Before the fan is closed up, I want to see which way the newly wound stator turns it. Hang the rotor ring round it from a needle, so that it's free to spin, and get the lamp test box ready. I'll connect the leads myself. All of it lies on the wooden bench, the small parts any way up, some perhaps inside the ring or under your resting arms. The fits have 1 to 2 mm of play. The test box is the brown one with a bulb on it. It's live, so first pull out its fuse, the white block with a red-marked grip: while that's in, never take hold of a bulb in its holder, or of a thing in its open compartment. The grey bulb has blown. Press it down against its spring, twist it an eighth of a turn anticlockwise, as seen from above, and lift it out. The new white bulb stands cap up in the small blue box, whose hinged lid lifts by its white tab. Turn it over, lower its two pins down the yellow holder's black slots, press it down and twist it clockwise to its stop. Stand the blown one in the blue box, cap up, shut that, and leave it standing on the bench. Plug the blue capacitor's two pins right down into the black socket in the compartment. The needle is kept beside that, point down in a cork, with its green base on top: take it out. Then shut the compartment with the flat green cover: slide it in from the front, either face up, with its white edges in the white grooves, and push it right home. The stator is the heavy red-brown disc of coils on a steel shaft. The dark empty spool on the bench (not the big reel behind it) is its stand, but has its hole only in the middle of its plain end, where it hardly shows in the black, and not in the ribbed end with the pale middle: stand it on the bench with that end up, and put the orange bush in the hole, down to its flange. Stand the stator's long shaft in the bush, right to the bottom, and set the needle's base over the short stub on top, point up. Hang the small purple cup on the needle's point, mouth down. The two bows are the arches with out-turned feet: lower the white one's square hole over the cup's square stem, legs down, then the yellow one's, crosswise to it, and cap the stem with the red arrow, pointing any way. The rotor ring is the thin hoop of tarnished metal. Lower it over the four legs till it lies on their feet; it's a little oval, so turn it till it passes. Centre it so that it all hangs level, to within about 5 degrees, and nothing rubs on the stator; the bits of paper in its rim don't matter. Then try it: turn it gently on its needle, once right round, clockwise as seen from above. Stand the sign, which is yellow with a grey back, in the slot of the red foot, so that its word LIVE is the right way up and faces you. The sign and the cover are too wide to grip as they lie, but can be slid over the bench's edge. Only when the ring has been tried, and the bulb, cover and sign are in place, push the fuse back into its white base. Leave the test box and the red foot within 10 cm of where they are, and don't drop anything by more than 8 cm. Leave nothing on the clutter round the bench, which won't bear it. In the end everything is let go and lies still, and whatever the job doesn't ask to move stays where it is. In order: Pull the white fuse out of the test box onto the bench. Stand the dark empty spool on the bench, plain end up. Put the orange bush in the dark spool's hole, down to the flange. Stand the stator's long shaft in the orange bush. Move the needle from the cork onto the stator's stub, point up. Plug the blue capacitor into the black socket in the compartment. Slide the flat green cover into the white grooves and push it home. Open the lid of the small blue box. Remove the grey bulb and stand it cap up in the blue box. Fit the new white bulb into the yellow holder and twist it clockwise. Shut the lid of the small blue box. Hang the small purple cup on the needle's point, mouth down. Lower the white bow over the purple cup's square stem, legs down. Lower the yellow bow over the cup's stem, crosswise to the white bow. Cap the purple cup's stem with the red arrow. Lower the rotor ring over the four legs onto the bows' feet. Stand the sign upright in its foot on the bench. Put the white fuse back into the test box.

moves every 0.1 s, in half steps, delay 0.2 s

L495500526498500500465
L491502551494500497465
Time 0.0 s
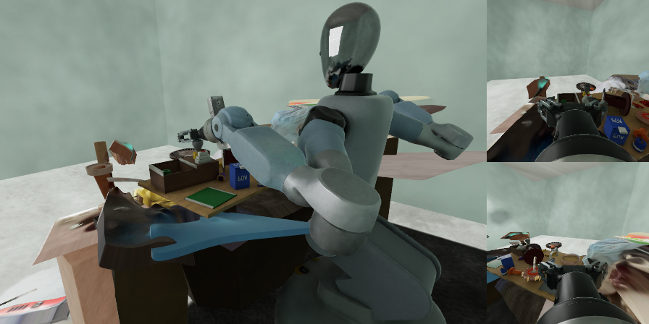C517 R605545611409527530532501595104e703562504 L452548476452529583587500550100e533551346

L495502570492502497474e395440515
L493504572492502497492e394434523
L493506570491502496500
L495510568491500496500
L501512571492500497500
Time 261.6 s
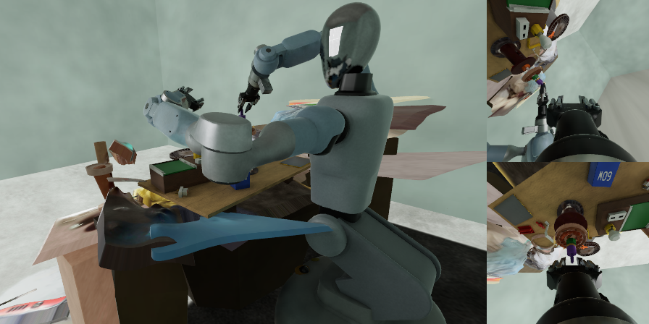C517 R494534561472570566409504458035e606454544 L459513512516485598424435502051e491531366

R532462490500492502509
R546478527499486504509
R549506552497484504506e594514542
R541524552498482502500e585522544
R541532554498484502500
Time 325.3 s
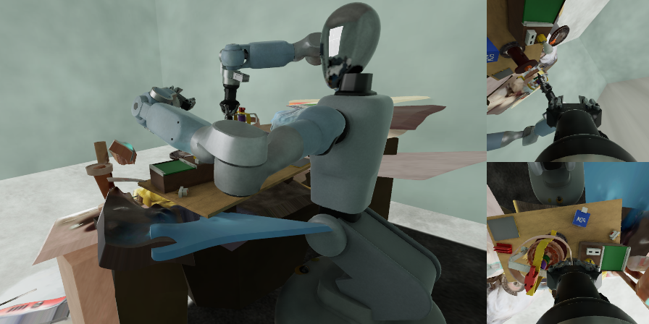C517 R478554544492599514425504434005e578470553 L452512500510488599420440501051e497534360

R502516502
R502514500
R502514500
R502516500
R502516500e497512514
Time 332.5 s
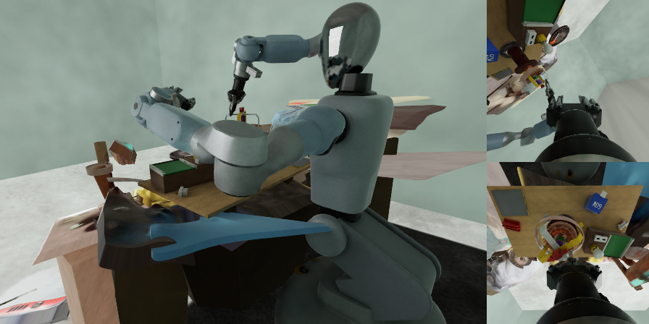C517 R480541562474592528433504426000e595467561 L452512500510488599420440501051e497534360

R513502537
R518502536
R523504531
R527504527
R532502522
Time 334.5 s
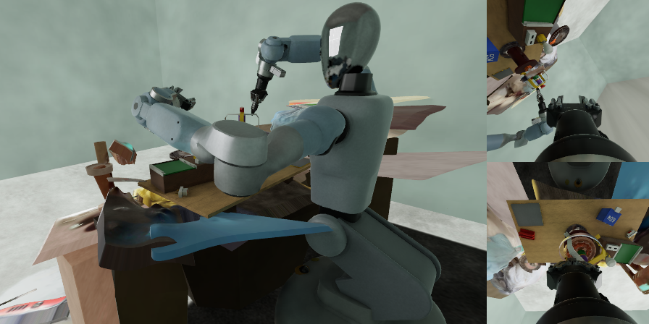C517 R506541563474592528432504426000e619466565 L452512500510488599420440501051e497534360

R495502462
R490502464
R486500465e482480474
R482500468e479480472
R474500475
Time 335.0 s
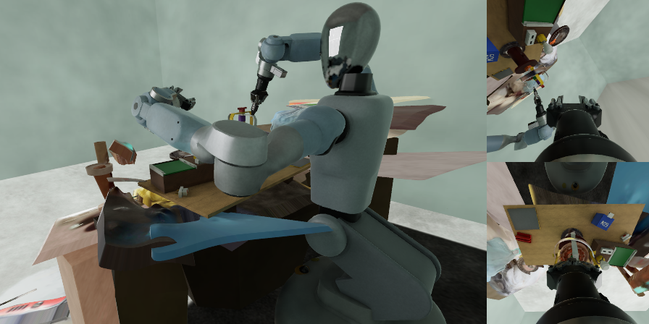C517 R505541554474593528433504426000e616463561 L452512500510488599420440501051e497534360

R471500478
R467500482
R464500485
R461500491
R461500493
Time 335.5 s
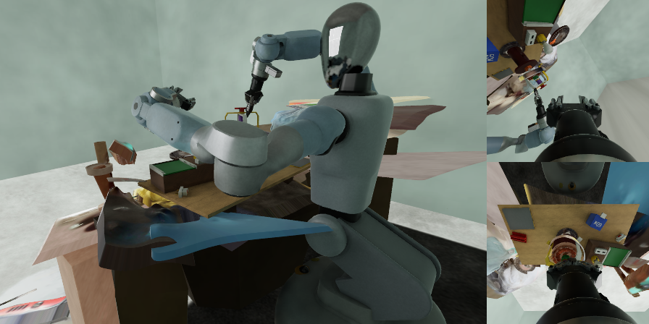C517 R497541548474592529433504426000e609460556 L452512500510488599420440501051e497534360

R461500501
R460502505
R461502513
R464500518
R469500523
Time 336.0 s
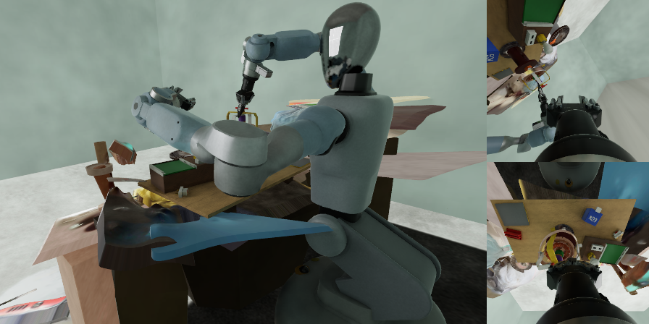C517 R488541548474592528433504426000e600461555 L452512500510488599420440501051e497534360

R473500525e478520518
R479502527e482522521
R481502525
R485500524
R490500523
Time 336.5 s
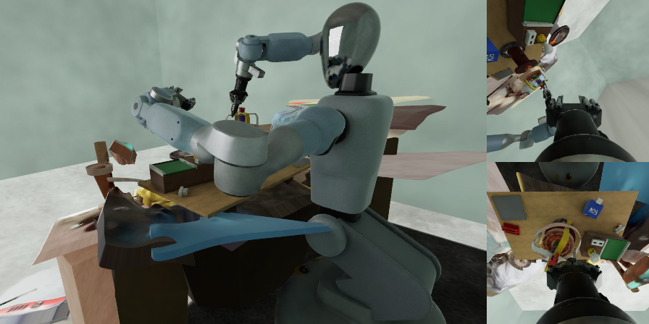C517 R482541554474592528433504426000e595464557 L452512500510488599420440501051e497534360

R495502515
R495502513
R495502513
R497502514e499512514
R497502514e499512514
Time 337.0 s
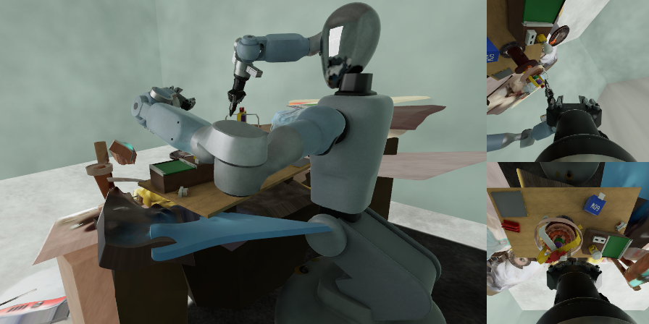C517 R480541558474592528433504426000e594465558 L452512500510488599420440501051e497534360

R498502512
R499502508
R499502508
R501502508
R501502508
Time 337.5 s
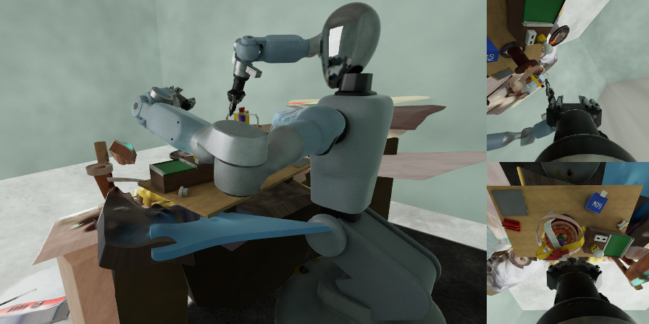C517 R480541560474592528433504426000e594467560 L452512500510488599420440501051e497534360

R499502504
hold
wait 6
R500482498
R501464496
R499438494
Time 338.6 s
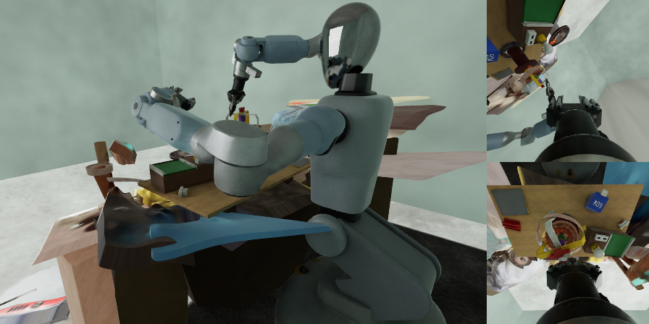C517 R480541561475593528433504426000e594466559 L452512500510488599420440501051e497534360

R498426491
R510422500507502505540
R525426509515506507540
R548444517519508508540
R559464523521510508540
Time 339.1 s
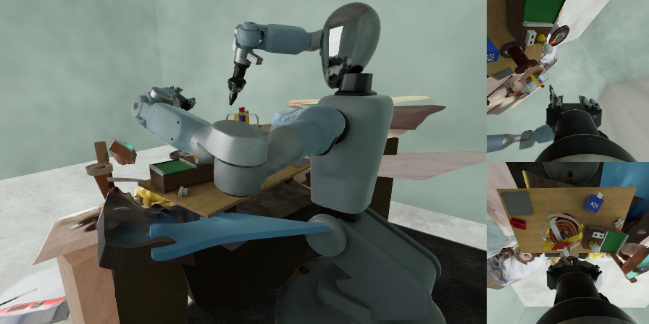C517 R483524561474591533431506428027e598462555 L452512500510488599420440501051e497534360

R564476526521510506530e570468474
R564494526518508501518e562470471
R567506533514510501506
R569516535512512500500
R562528530509508498500
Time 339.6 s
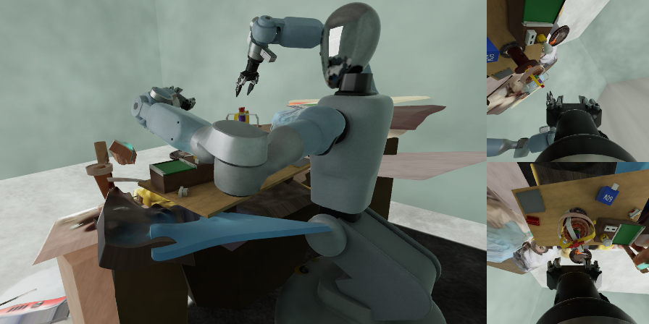C517 R497519569473583550424514436070e612456550 L452512500510488599420440501051e497534360

R558540527505508495500e540490483
R555546531501508496500e537488478
R535524519
R533528520501504496500
R536542523501504496500
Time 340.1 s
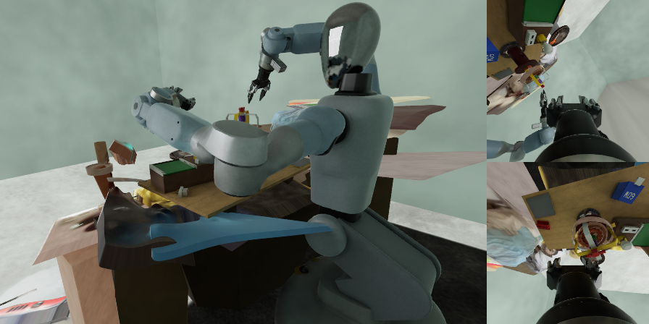C517 R510528577479581554421518442070e622455549 L452512500510488599420440501051e497534360

R546556529499506496500e522502504
R528536515e512496490
R527532517499502496500
R531544522
R540560528497502495500
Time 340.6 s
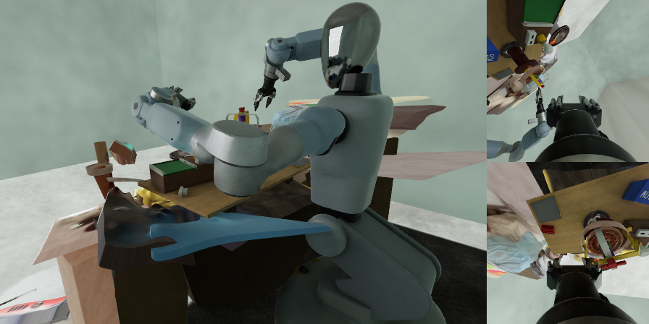C517 R517537582482582555419520444070e626456551 L452512500510488599420440501051e497534360

R526542513
R522540514
R526550523496500497500
R538566527495500495500
R521540516
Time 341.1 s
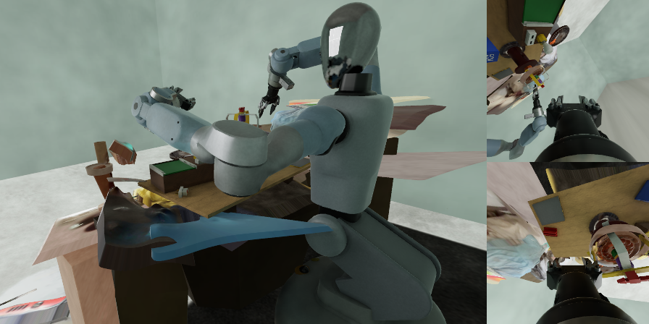C517 R524549588485583553419521445070e629459555 L452512500510488599420440501051e497534360

R522540514496496497500
R524548525498494500500
R535564529496494499500
R522542512
R522542512496494497500
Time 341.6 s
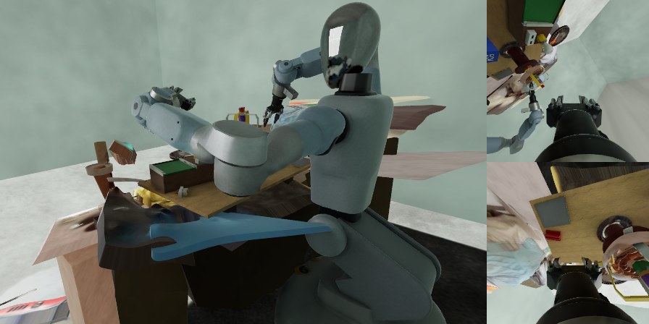C517 R531562595484584551422521441070e635466563 L452512500510488599420440501051e497534360

R524548523496490499500
R535564529494490499500e545556545
R522540514496494499500e527538529
R521542508492492499500
R525550517490488498500
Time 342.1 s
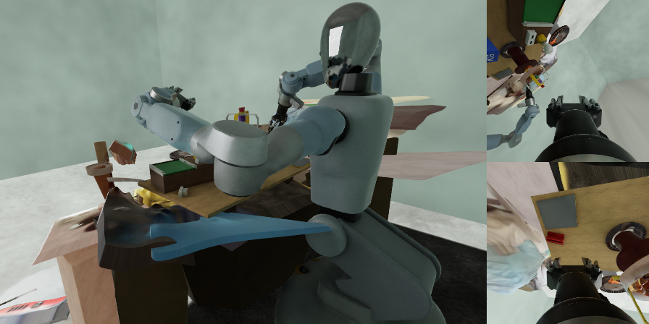C517 R537573600480586547427519434070e643476571 L452512500510488599420440501051e497534360

R538566523487490495500
R522538514492494497500
R521538510489498496500
R526550511481496494500
R538562515477496492500
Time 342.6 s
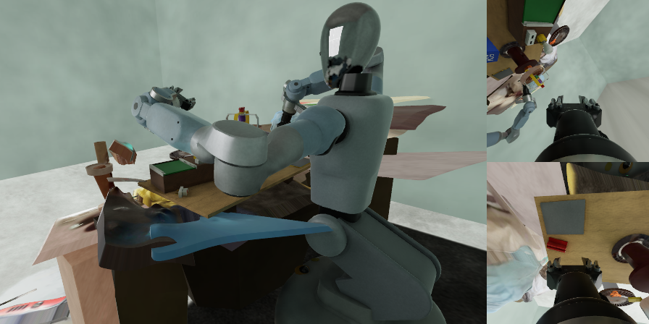C517 R543585603480591536433515427070e648484575 L452512500510488599420440501051e497534360

R534556514479498492500e497510508
R527548509483500493500e485494503
R525538509487502492500
R519532506487502494500
R513524505491500496500
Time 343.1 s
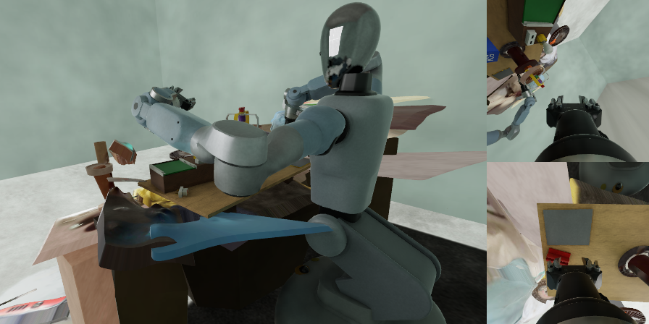C517 R550596605486597521435507424070e648486577 L452512500510488599420440501051e497534360

R507520505e481482494
R506518503498500498500e477476492
R506514503
R504510503498502500500
R502512500e479478492
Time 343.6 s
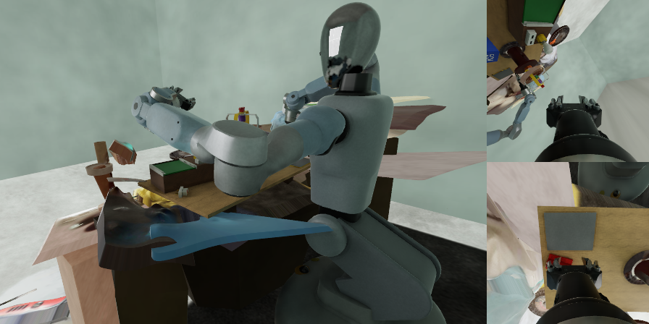C517 R552602605488598517436505424070e643484577 L452512500510488599420440501051e497534360

R502512500e472470489
R505508505
R502508502498500500500
Re483486495
Re485484493
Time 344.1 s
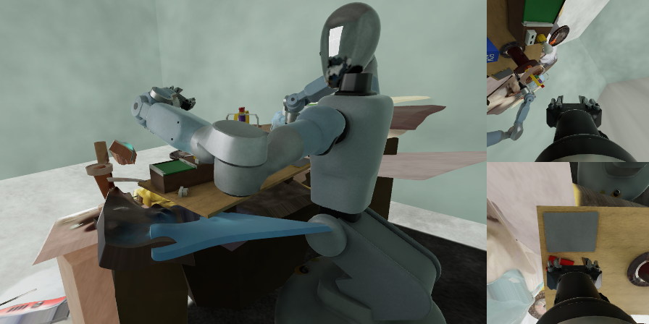C517 R553604605488598515435504424070e640481576 L452512500510488599420440501051e497534360

R501496504
R500498502
R500498502
hold
hold
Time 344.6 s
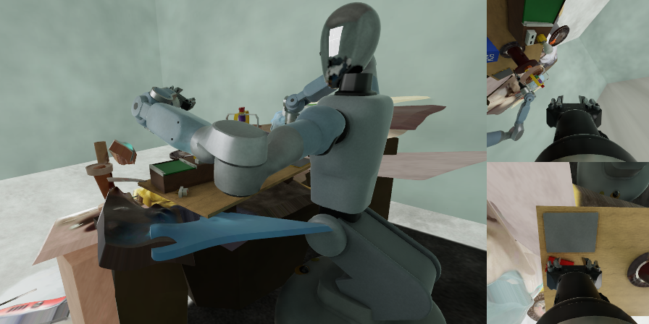C517 R553605605488598515435504424070e637479575 L452512500510488599420440501051e497534360

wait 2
R500504500
R502508498502498498500
R502508498e476478487
R503510496e468472484
R506510501
R506512499
R503514496e473484491
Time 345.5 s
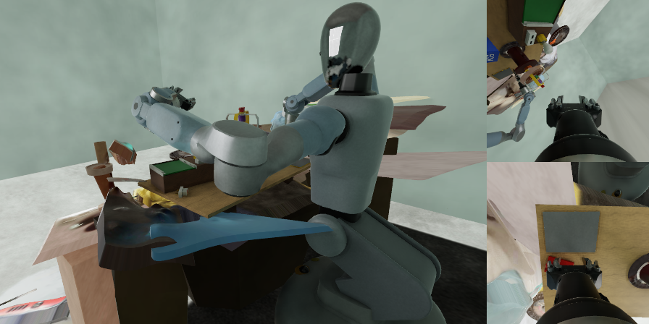C517 R553606606488598516436505424070e634476574 L452512500510488599420440501051e497534360

R503514496e466480488
R506512499
R504512499
R502512498e475488491
R500500500
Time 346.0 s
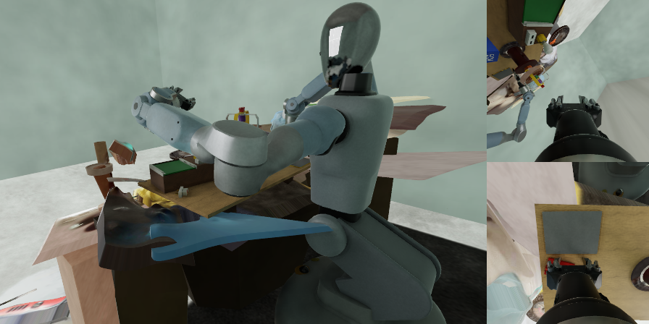C517 R553608606488598516436505424070e630474573 L452512500510488599420440501051e497534360

R500500500
hold
hold
R503498496
R505500493
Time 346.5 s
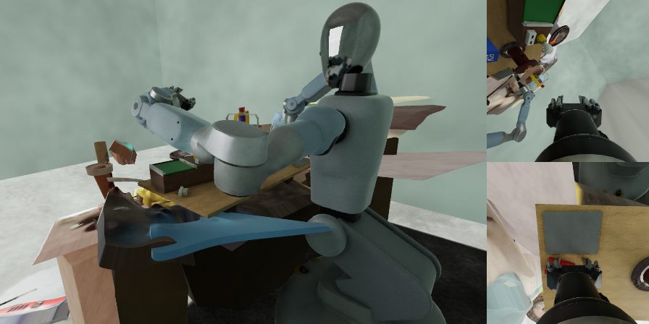C517 R553608606489598516436505424070e630474572 L452512500510488599420440501051e497534360

R510502490
R515504486e489478482
R517504485e486474477
R522504482
R524506480
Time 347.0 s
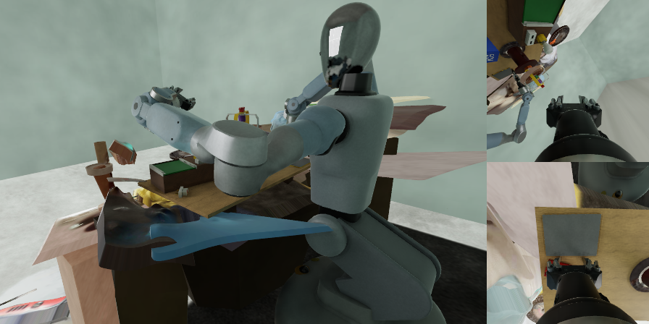C517 R556608603488598516436505423070e630471570 L452512500510488599420440501051e497534360

R524504478
R524502478e498478477
R524506478e492478478
R528506479
R526506478
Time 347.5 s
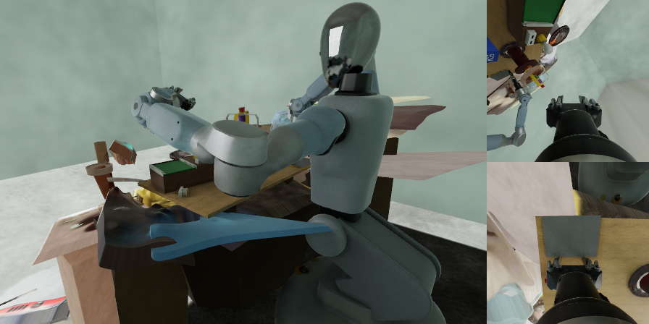C517 R561608599488598516436505423071e631468566 L452512500510488599420440501051e497534360

R519506483
R517506485e490486486
R519506485e487484483
R519506483
R517504485
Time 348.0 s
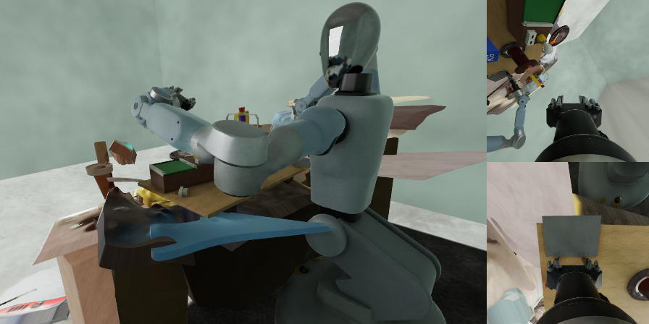C517 R563608597488598516436505423071e632465564 L452512500510488599420440501051e497534360

R514504488
R514506488
R514506488e488488488
R515506486e486486485
R514506488
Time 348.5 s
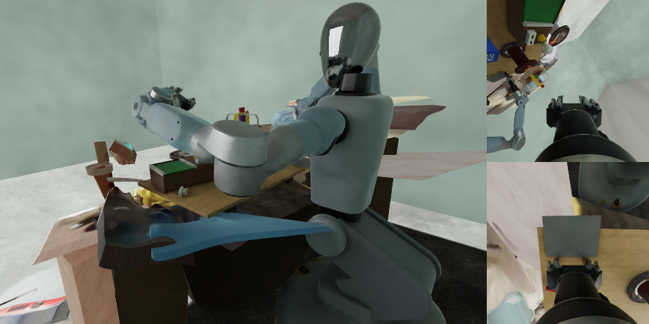C517 R565608595488598516436505423071e631464562 L452512500510488599420440501051e497534360

R510504492
R510504492
R507504493
R500500500500500500500
hold
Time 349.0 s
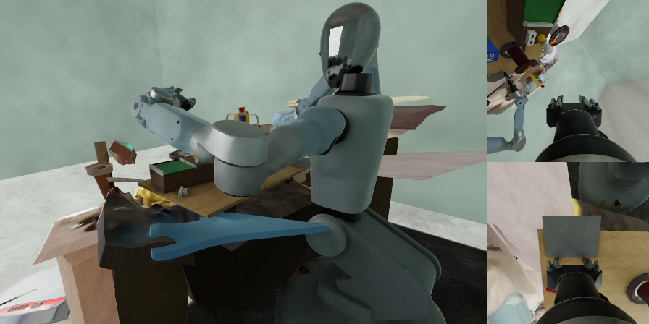C517 R566608594488598516436505423071e631462560 L452512500510488599420440501051e497534360

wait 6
R497482504
R495464505
R510448500502508513475
R528444489502516523475
R543454475501520529482e613490429
R546460472500520533495e617498420
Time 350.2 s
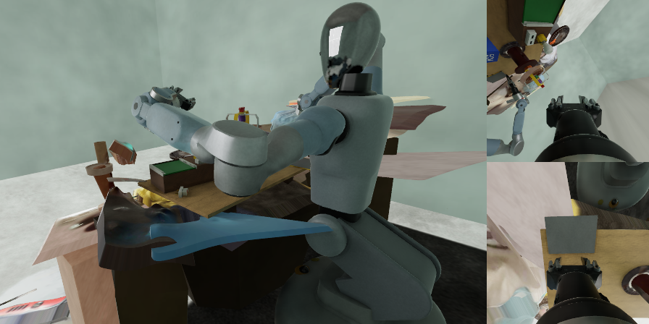C517 R569599594482597517432500427050e640460552 L452512500510488599420440501051e497534360

R544466472500518535500
R537470474499516536500
R529474475499514536500
R526478478501514537500
R522482480501514537500
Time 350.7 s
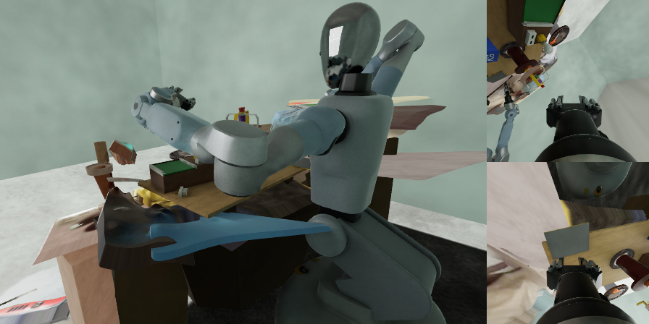C517 R578589589456587522425478438046e666462534 L452512500510488599420440501051e497534360

R518484481499514536500
R516488481499512536500
R514492480499512536500
R513496476495512536500
R511500474495512538500
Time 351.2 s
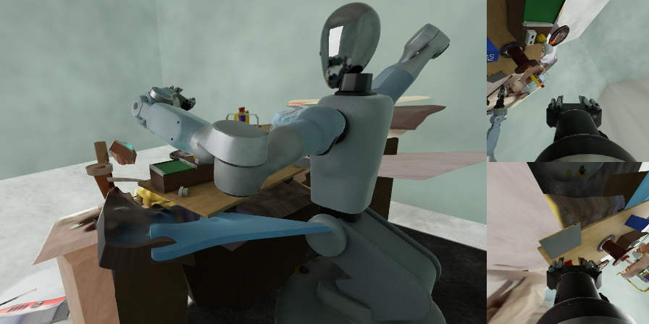C517 R583583585432568529430454445046e679469523 L452512500510488599420440501051e497534360

R513506472493512537500
R512510466491512535500
R515514462490514533500
R516520458488514534500
R517526452484516532500e521546551
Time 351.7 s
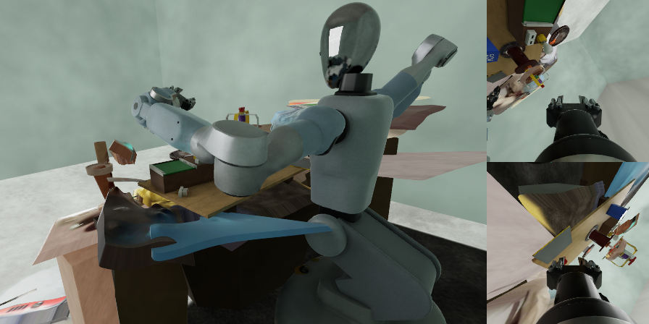C517 R586583577417544534445430455046e687477524 L452512500510488599420440501051e497534360

R519532451482516529500e521550553
R518536448479518527500
R517536450477520524500
R515534454476522522500
R512536459476522522500
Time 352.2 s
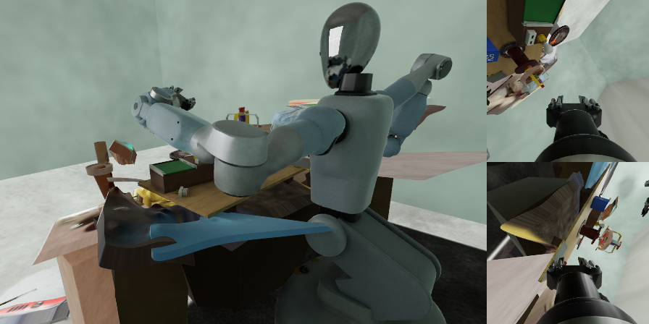C517 R590588565413526541461411475046e693492535 L452512500510488599420440501051e497534360

R506534469478522522500e532588512
R503532474480524521500e536592492
R496524487481526523500
R490524490481524523500
R485520505489518516500e528572456
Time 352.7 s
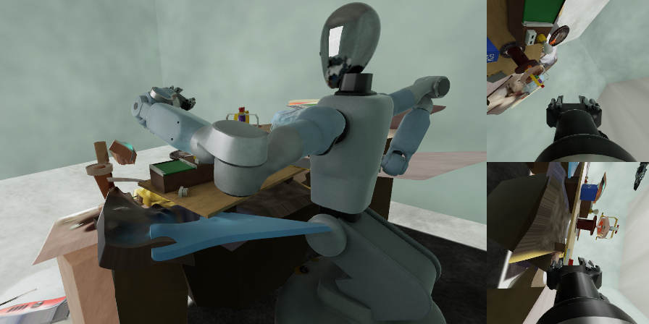C517 R593596559419519556478403500046e700511538 L452512500510488599420440501051e497534360

R485514516494510509500e528546438
R488506522499508508500
R490506519499506506500
R493508515e513520452
R497504508e515510440
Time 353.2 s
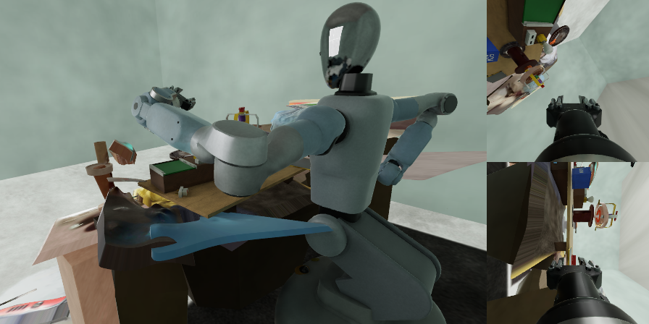C517 R590599562423515563488401509046e705525530 L452512500510488599420440501051e497534360

R498500512
R496502511
R494502511e506510467
R494502511e508510457
R497500514
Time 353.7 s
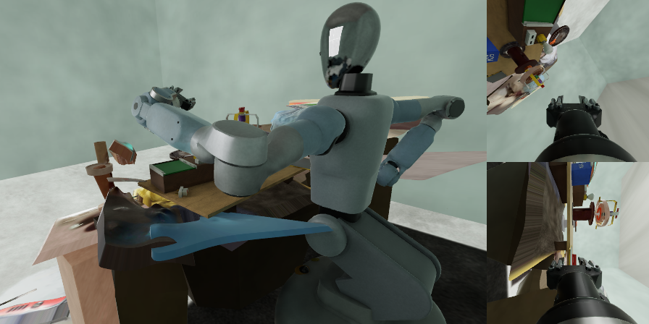C517 R589600564424515563488401509046e707528523 L452512500510488599420440501051e497534360

R499498508
Re502504490
Re502504490
hold
hold
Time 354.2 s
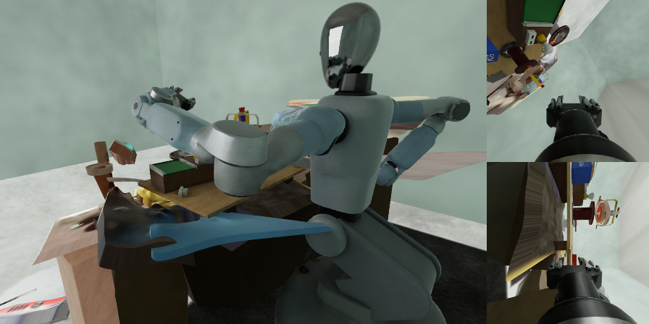C517 R589600566424515563488401509046e708529519 L452512500510488599420440501051e497534360

hold
R495502503
R493502507
R491502506e502514476
R493502507e504516468
R492500509500502502500
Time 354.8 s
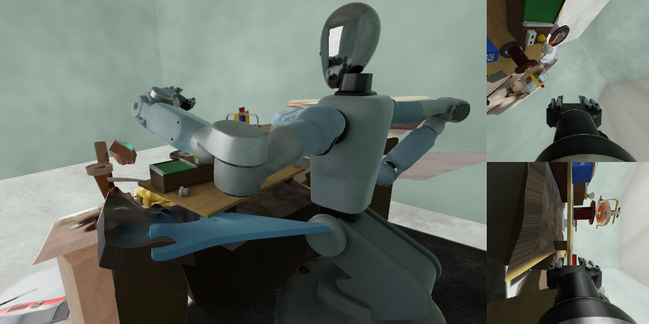C517 R587601567424515563488401509046e708530517 L452512500510488599420440501051e497534360

R493498505
R495500505
R493502505e502512476
R491500506e501516472
R495498507
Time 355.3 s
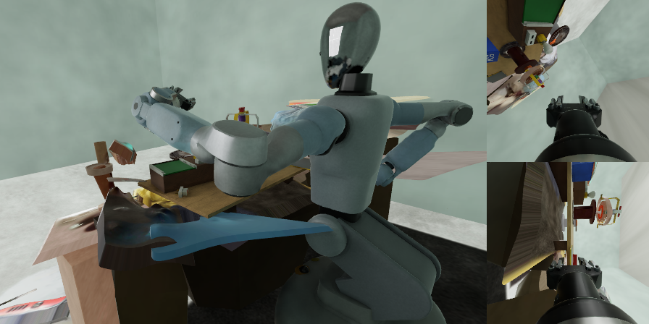C517 R586601568424515563488401509046e708533514 L452512500510488599420440501051e497534360

R493498505
R491498504
R491500506e499514484
R493500505e500512478
R495498505
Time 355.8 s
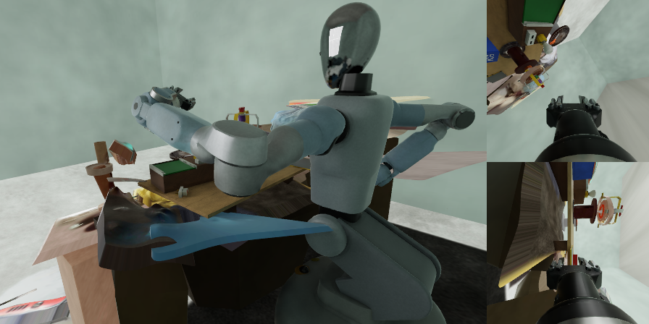C517 R584601569424515563488401509046e708535511 L452512500510488599420440501051e497534360

R493498507
R491500506
R493498505
R493500505e499512486
R491500504e499516484
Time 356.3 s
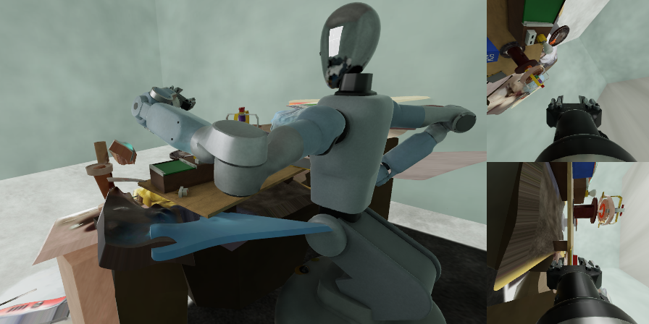C517 R583601571424515563488401509046e708538509 L452512500510488599420440501051e497534360

R490498508
R493498505
R493498505
R491500504
R491500506
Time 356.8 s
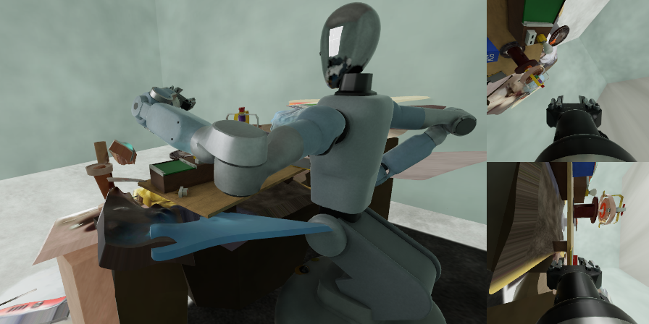C517 R581602572424515563488401509046e708541508 L452512500510488599420440501051e497534360

R493500503e498512487
R493500503e499512486
R493498507
R495498505
hold
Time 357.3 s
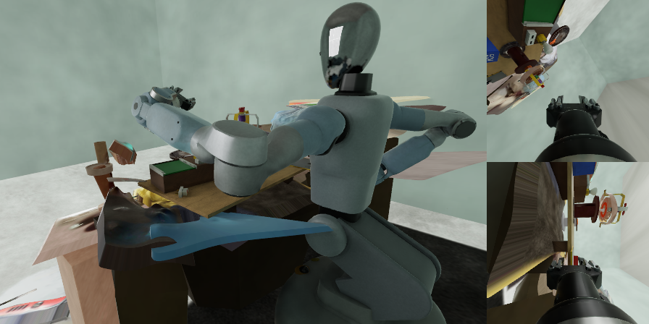C517 R579602574424515563488401509046e708543507 L452512500510488599420440501051e497534360

hold
hold
R498492500
R498484500
R498480500
R498480500
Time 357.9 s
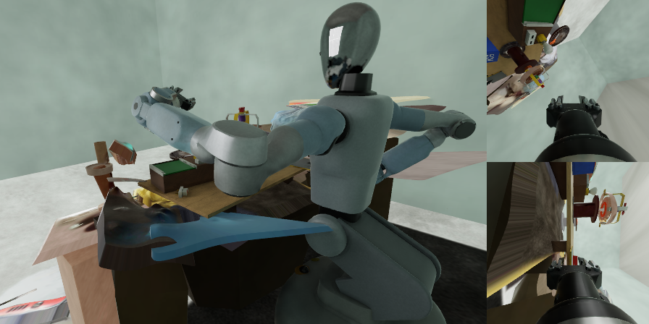C517 R579600574424515563488401509046e708542507 L452512500510488599420440501051e497534360

R500488500
R500496498
R500500498500502500460
R498500498500502500460
R498498498500500500466
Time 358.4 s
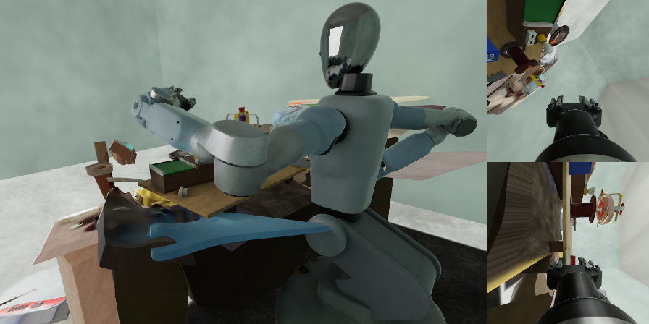C517 R579598574424515564488401509034e708540507 L452512500510488599420440501051e497534360

R498496498500500500486
hold
hold
hold
hold
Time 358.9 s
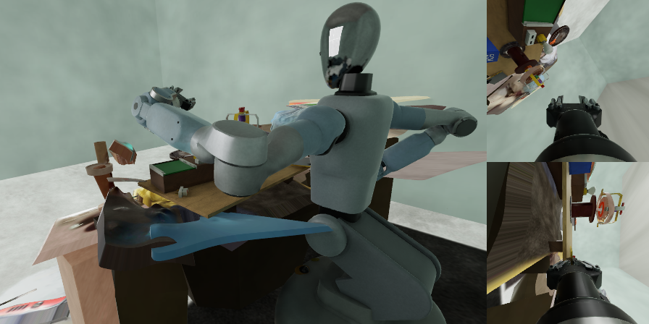C517 R579598574425515564488401509005e708539507 L452512500510488599420440501051e497534360

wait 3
R500484500
R500468500
R500450502491494504496
R498444502484488507496
R496446501480480510496
R498454502473478511496
